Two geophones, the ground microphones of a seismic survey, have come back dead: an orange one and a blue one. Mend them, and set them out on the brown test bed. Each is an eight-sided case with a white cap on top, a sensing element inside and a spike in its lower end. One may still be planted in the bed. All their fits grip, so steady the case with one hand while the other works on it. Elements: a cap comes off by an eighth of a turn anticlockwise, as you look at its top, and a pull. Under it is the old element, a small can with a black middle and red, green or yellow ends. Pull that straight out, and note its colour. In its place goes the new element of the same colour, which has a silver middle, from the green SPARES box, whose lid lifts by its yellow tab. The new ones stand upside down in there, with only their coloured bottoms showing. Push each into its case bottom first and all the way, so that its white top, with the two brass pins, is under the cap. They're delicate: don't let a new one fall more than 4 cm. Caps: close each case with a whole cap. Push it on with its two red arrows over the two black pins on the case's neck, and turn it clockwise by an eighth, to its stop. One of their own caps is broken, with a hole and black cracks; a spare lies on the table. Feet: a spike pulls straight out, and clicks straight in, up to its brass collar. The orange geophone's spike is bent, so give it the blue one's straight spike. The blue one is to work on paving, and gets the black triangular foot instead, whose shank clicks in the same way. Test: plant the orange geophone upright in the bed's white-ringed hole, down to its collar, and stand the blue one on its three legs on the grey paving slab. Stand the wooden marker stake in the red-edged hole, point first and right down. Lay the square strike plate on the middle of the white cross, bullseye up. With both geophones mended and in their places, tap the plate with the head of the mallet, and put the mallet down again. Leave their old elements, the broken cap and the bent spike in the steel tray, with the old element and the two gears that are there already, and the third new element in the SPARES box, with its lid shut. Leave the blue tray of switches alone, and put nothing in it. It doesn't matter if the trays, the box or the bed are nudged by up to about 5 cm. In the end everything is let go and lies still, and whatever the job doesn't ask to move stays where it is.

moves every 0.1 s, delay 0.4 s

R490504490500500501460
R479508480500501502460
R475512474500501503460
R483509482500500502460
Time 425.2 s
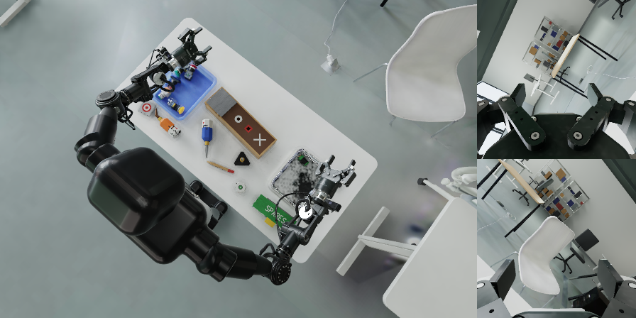C579 R603771305555504583558426466088e528753203 L471770433576499565466414538088e384749347

R484508482500501502460
R479507478501501502470
R474512474500501503488
R483509482
R483508483500501502500
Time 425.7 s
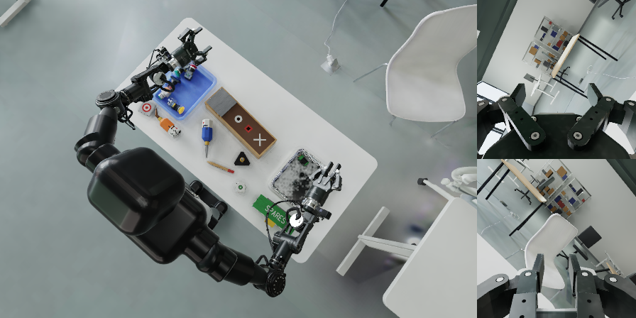C579 R594775296556505583560428464012e523753193 L471770433576499565466414538088e384749347

R479507478500501502500
R475511474500500503500
R484508483
R483508483500501502500
R478508479500501502500
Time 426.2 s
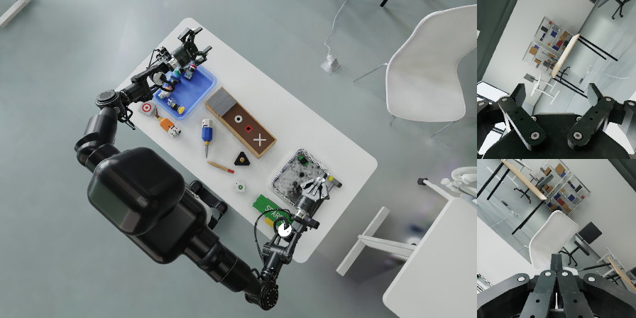C579 R583779286557507582562431463000e516752184 L471770433576499565466414538088e384749347

R474512475500501503500
R483507483
R483507483500500503500
R478508479
R475512474500501503500
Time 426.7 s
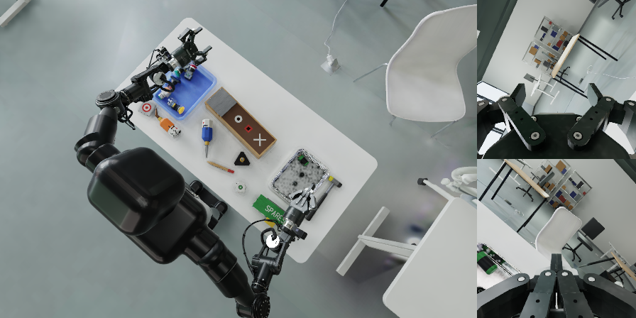C579 R572783275557509581564434462000e509749175 L471770433576499565466414538088e384749347

R483509482500501503500
R482509483500501503500e478498491
R477508479500501503500e473497490
R474512475500502504500
R483508483
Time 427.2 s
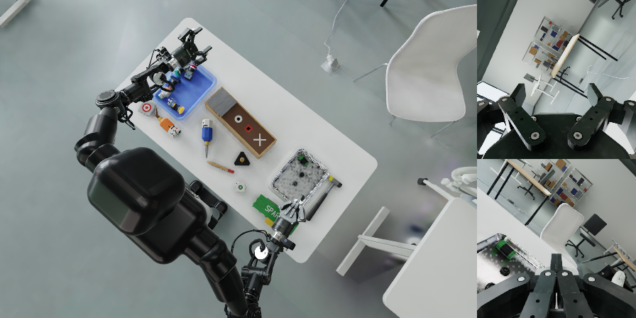C579 R563788266558511581567437461000e501745168 L471770433576499565466414538088e384749347

R483509483501501504500
R478511479501501505500e474496494
R475515475500502505500e468496494
R484510481500502504500
R484511482500502505500
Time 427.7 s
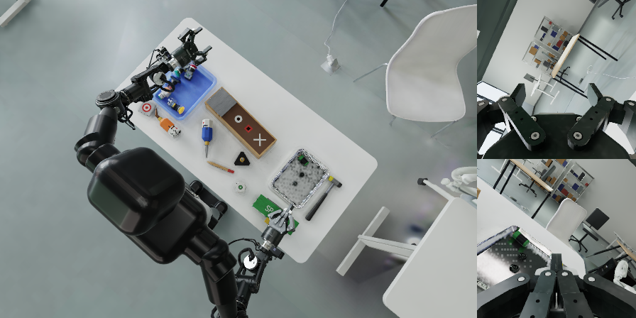C579 R551791256558513580570441459000e490742164 L471770433576499565466414538088e384749347

R480513479501503507500e478495498
R476518476501503509500e474495498
R484512483501502506500
R485513484501503508500
R481517481502504512500
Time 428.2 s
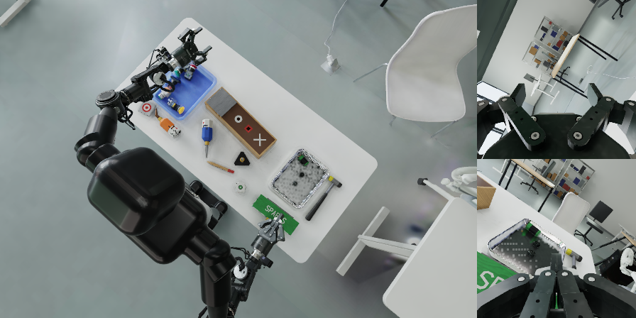C579 R542797247559517579573448457000e482740162 L471770433576499565466414538088e384749347

R480519482501504512500
R485520486502504514500
R487521489503505517500
R492514494501502510500
R493511496501502509500
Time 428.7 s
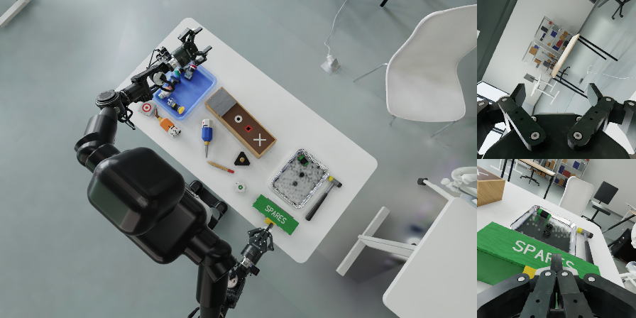C579 R533804237560525576578462451000e476737161 L471770433576499565466414538088e384749347

R494513495502503512500
R494513496502502511500
R497507498501501505500
R497505499501501505500
R497506498501501506500
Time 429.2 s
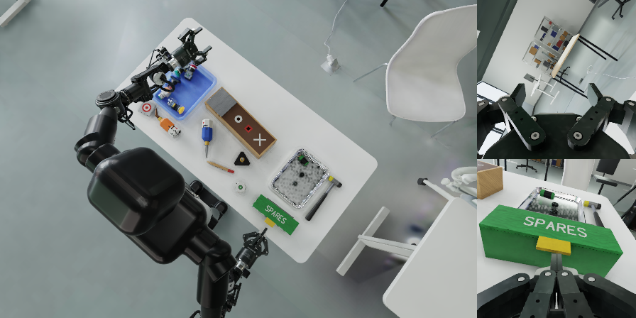C579 R529813233558536573581483443000e477736161 L471770433576499565466414538088e384749347

R497507499501501506500e498500500
R497507499501501506500e496501501
R498506497501502505500
R498507497501502505500
R498505498501501504500
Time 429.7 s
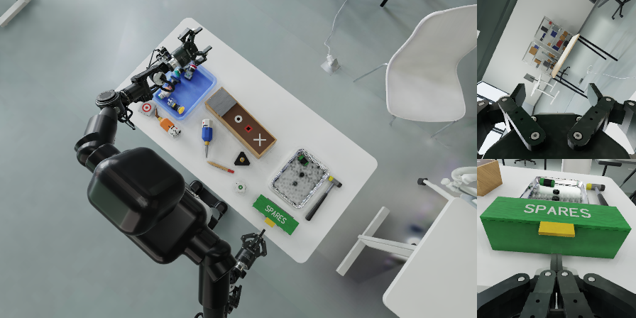C579 R527816232556541572581494441000e480735160 L471770433576499565466414538088e384749347

R498502500
hold
hold
hold
R508498511
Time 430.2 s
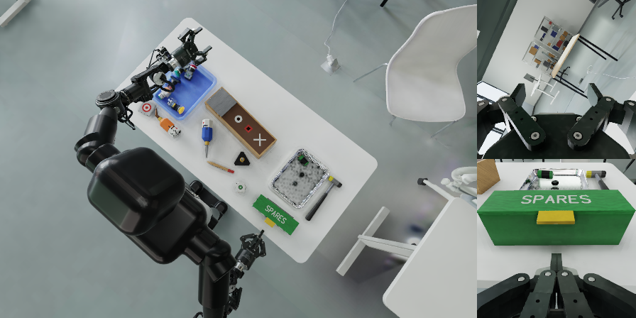C579 R526819231555544571579500439000e480736160 L471770433576499565466414538088e384749347

R517498522
R519487522
R515479517
R509473510
R506469506
R507469508
R509470512
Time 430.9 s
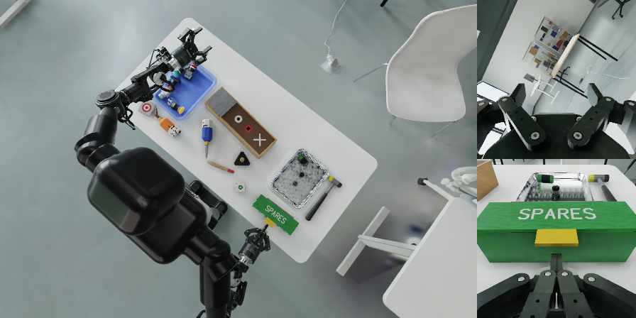C579 R532815239554544572579501439000e483735160 L471770433576499565466414538088e384749347

R513474517
R515477520
R516483522
R515488520
R513491517
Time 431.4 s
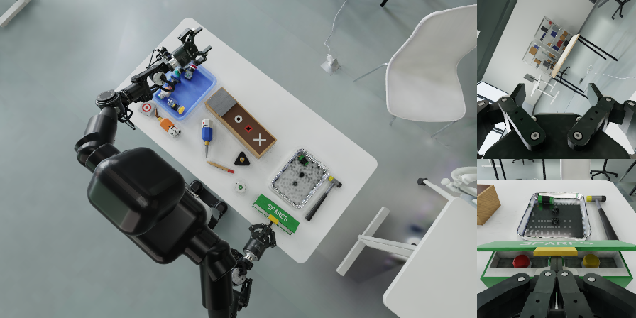C579 R536801244555544571579501439000e487729158 L471770433576499565466414538088e384749347

R508494510
R507497508
R508500508
R508500509
R506500507
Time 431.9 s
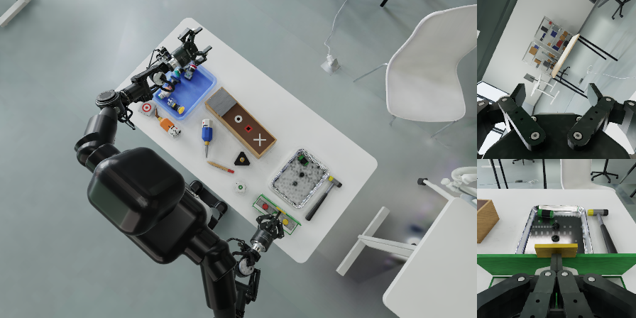C579 R543796253554544572579501439000e493730159 L471770433576499565466414538088e384749347

R505500506
R505500505
R505500506
R504501505
R502500503
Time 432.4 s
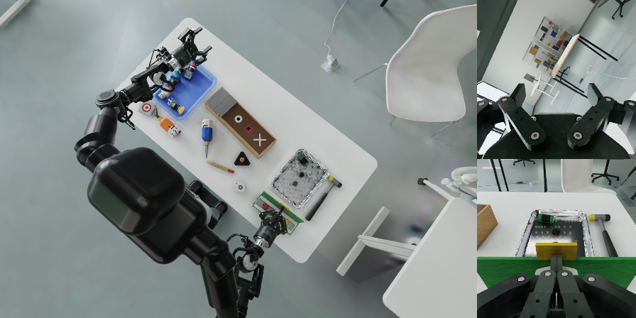C579 R546796256554544572580500440000e495733160 L471770433576499565466414538088e384749347

R501500500
hold
hold
R491485489499499500540
R481470479499498500540
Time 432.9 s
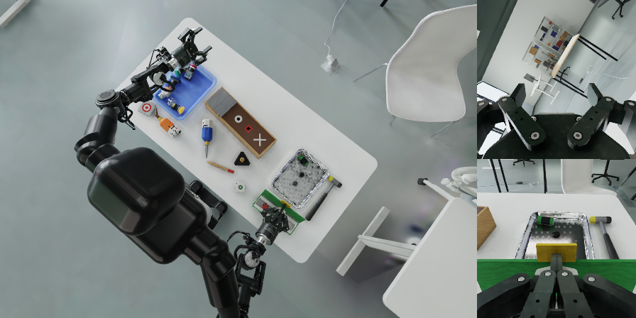C579 R547796258554543572580500439000e496732161 L471770433576499565466414538088e384749347

R489478498495491502535
R501490520491485503515
R506489535492482501505
R505490538492482501500
R504492524496489500500
R501496519498492499500
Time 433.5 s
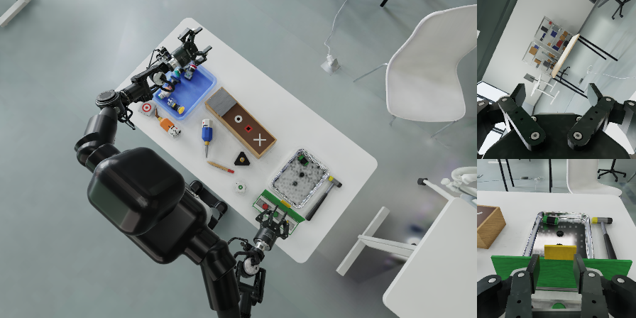C579 R544788257545550574585500448044e501722159 L471770433576499565466414538088e384749347

R494503519496492501500
R493501524496491500500
R493500525497492500500
R488503527497492501500
R482506530498492501500
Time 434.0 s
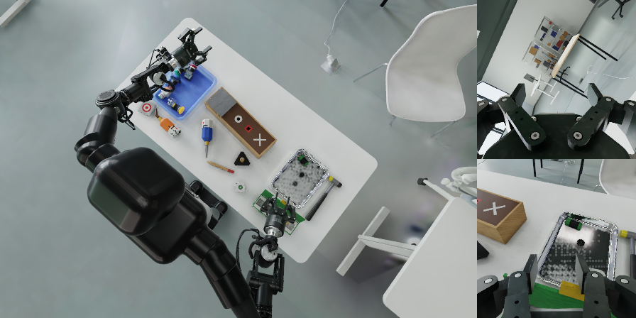C579 R543787270528558576594498467045e516722166 L471770433576499565466414538088e384749347

R480507532498492501500
R489503520500496500500
R488503519500497500500
R480511520498495501500e509518521
R475510527499494501500e511520526
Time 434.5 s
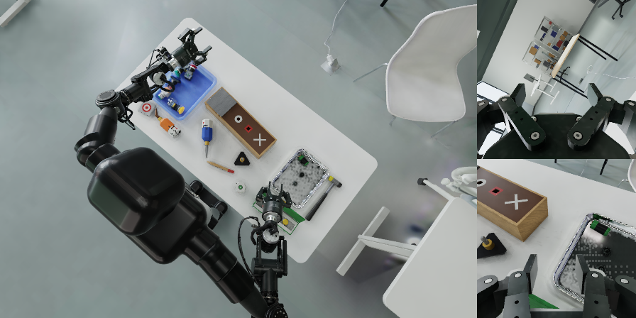C579 R535791283515564575598498482045e523732175 L471770433576499565466414538088e384749347

R487505517499497500500
R485505518500497501500
R480511520498496501500
R476511523498495501500e510513528
R485505517500497500500e513501522
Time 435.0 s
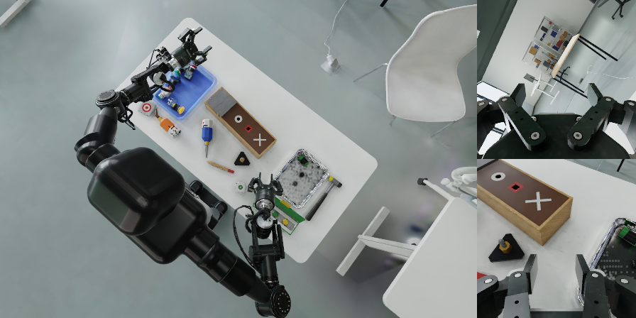C579 R527795292510566574599499488045e526741184 L471770433576499565466414538088e384749347

R490503514500497499500
R489505512499497500500
R488505512
R491505510499498500500e509499516
R492504508e511494515
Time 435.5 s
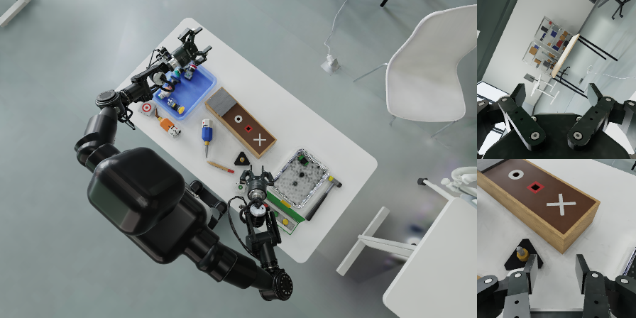C579 R518800300504569572600500495045e530746194 L471770433576499565466414538088e384749347

R497501507
R497502505500499500500
R495503505
R495503505499499500500e507496511
R494503505e508494512
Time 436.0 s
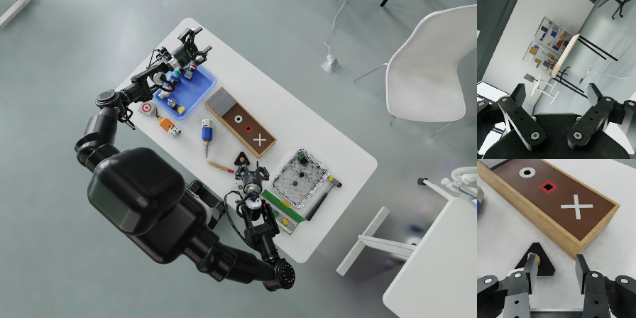C579 R514802304502570572600500497045e532747200 L471770433576499565466414538088e384749347

R499500504
hold
hold
hold
hold
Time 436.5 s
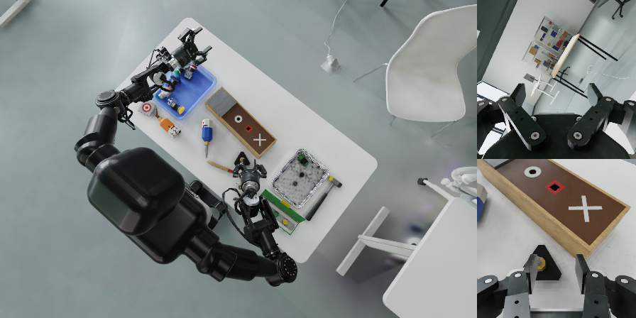C579 R512803306501570571600500498045e533748204 L471770433576499565466414538088e384749347

R492512503
R484522505
R480524505499499501500
R487514503
R494512504
R497515505
R496515505
